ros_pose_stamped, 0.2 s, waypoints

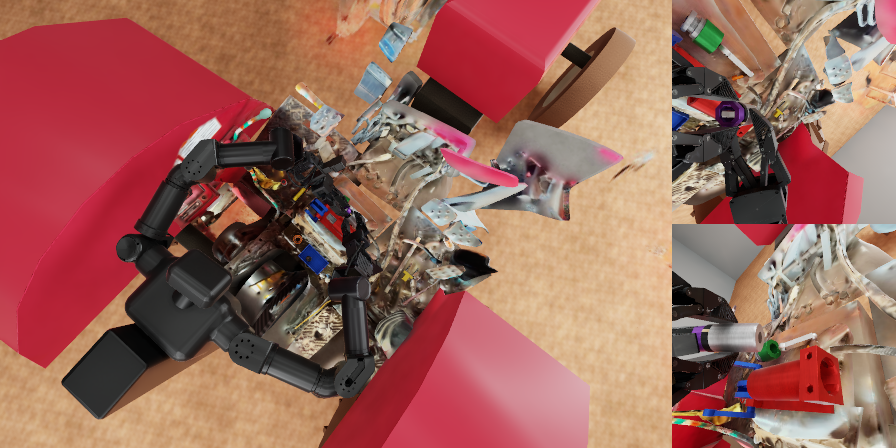R 534 -187 274, 50 56 -66, -86 33 -38, 39. L 537 -149 295, -1 -79 -62, -71 -43 56, 35. Camera 324 -289 1586, 12 10 -99, 66 -76 0
right_pose: {position: {x: 0.5343, y: -0.1871, z: 0.2740}, orientation: {x: -0.578, y: 0.704, z: 0.062, w: 0.408}}
right_gripper: {position: 0.0391}
left_pose: {position: {x: 0.5370, y: -0.1490, z: 0.2951}, orientation: {x: 0.830, y: -0.347, z: 0.162, w: 0.405}}
left_gripper: {position: 0.0347}

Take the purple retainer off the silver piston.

right_pose: {position: {x: 0.5344, y: -0.1874, z: 0.2739}, orientation: {x: -0.578, y: 0.704, z: 0.062, w: 0.408}}
right_gripper: {position: 0.0274}
left_pose: {position: {x: 0.5380, y: -0.1464, z: 0.2971}, orientation: {x: 0.831, y: -0.346, z: 0.162, w: 0.404}}
left_gripper: {position: 0.0233}
